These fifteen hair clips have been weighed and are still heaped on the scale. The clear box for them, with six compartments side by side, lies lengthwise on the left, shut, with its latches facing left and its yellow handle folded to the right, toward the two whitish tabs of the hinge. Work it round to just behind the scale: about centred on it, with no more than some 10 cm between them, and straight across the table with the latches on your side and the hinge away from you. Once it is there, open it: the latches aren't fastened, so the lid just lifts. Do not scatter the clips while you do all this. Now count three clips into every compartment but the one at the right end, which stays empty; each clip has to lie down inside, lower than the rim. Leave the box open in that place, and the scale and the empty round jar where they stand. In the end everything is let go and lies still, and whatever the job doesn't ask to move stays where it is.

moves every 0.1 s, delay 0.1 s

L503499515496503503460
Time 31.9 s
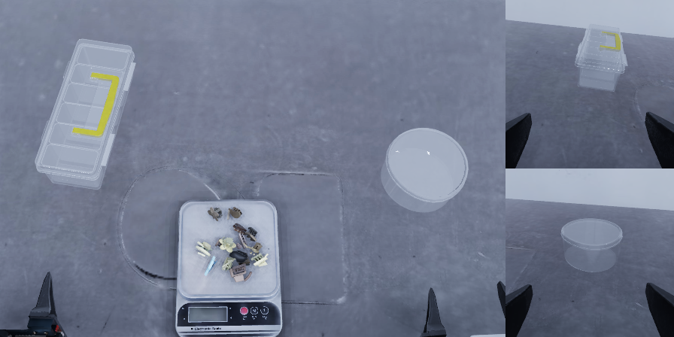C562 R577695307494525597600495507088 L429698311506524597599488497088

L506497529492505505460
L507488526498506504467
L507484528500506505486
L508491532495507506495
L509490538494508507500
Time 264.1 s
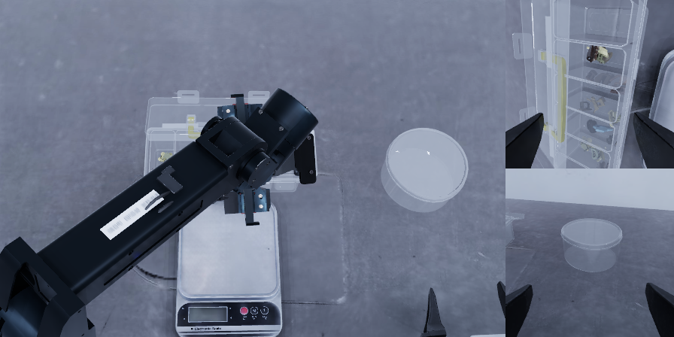C562 R577695307494525597600495507088 L498696356499586551514551415081

L472487481501490489507
L472487482501490490500
L472487482501490490500
L471488481501490490500
L471488480501491489500
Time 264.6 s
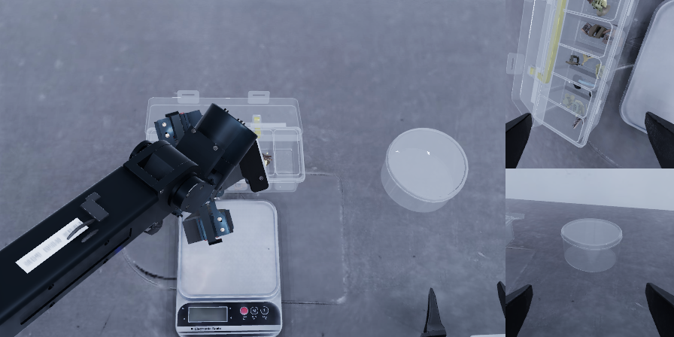C562 R577695307494525597600495507088 L484693347502586551532548418087

L471488481501491490500
L471488481501490490500
L471489481501490490500
L471490480501490490500
L471491480502490490500
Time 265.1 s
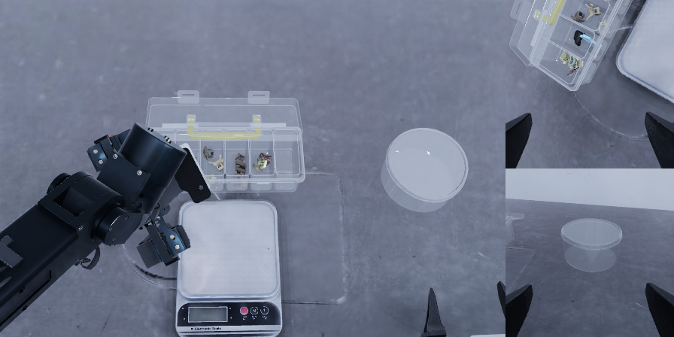C562 R577695307494525597600495507088 L469689337506586551550542424087

L471491480501491490500
L471491481501491490500
L470491480501491490500
L470493478500491490500
L473493479500491491500
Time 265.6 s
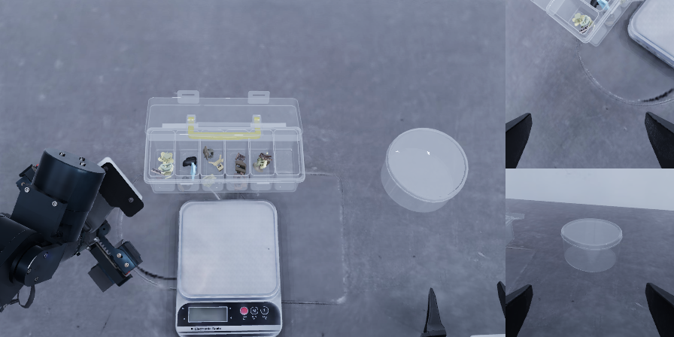C562 R577695307494525597600495507088 L453687328510584553567534434087

L483495486500494494500
L486496488501496495500
L486496488501496495500
L487495489501496495500
L490496491500497496500
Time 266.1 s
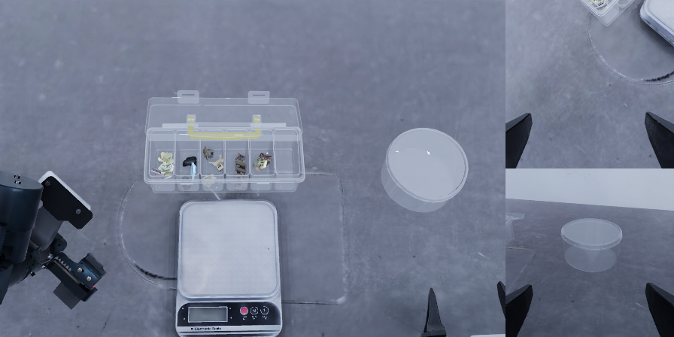C562 R577695307494525597600495507088 L443685321512583554576527442087

L492497492500498497500
L494497492
L494497493501499498500
L494496494501499497500
L495497494501499497500
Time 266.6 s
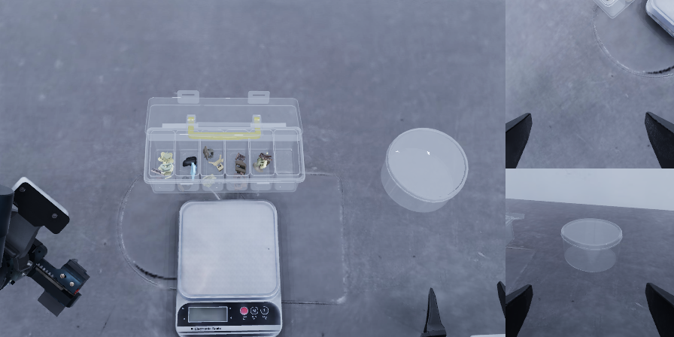C562 R577695307494525597600495507088 L440685319512583554579524444087

L496497494501499498500
L498497495
L499497497
L500498498
L501498498
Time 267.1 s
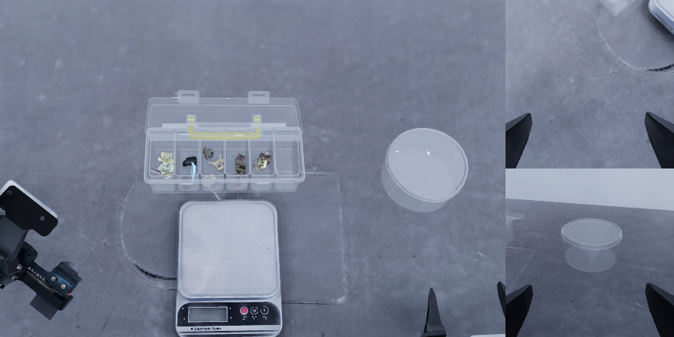C562 R577695307494525597600495507088 L438684318513583554581523446087

L501498498
L501497498
L501497498
L501497498
L501497498
L501497498
L501499499
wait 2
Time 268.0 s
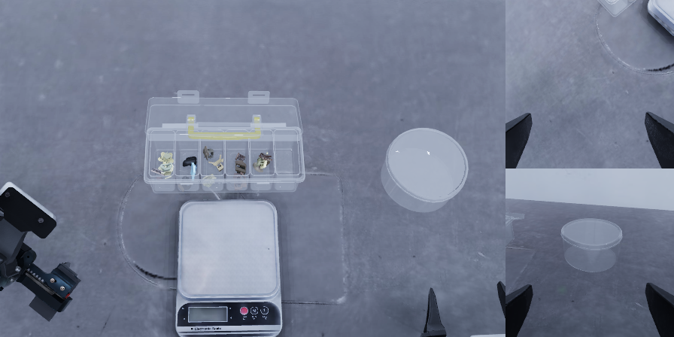C562 R577695307494525597600495507088 L438684317513583555581523446087

hold
hold
hold
hold
hold
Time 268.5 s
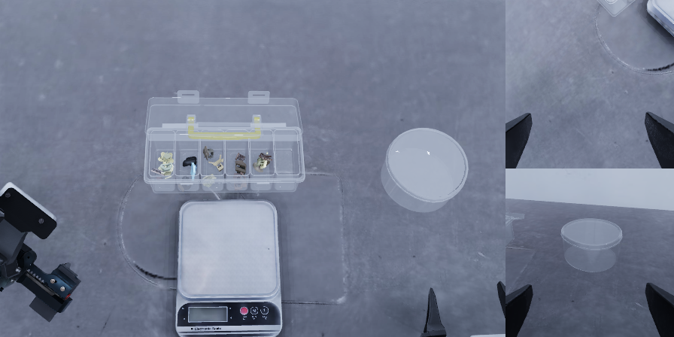C562 R577695307494525597600495507088 L438684317513583555581523446087

hold
hold
hold
hold
hold
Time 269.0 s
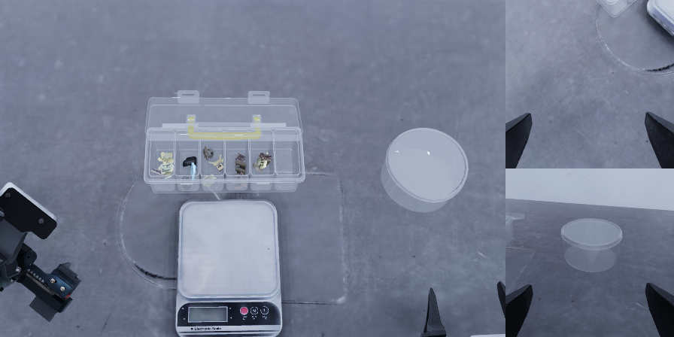C562 R577695307494525597600495507088 L438684317513583555581523446087

done
